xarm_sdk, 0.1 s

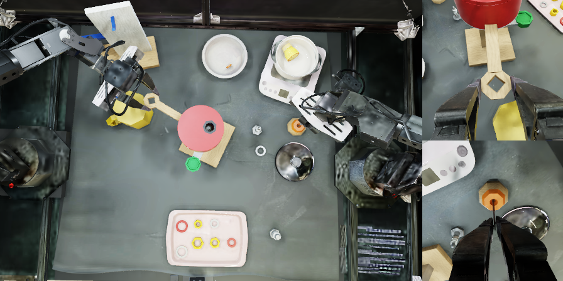R 124 -271 86, 1 0 -100, -64 -77 -1, 2. L 156 123 165, -39 -65 -65, -86 51 1, 36. Camera 3 -17 860, 9 -1 -100, 3 -100 1
right.set_servo_cartesian([123.5, -271.4, 86.5, -179.5, -0.5, -39.4])
right.set_gripper_position(28)
left.set_servo_cartesian([155.5, 123.1, 164.7, 179.2, -49.6, -119.7])
left.set_gripper_position(444)

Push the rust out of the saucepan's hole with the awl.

right.set_servo_cartesian([122.6, -274.5, 79.4, -179.7, -0.5, -39.7])
right.set_gripper_position(0)
left.set_servo_cartesian([155.5, 123.3, 164.8, 179.2, -49.6, -119.8])
left.set_gripper_position(0)
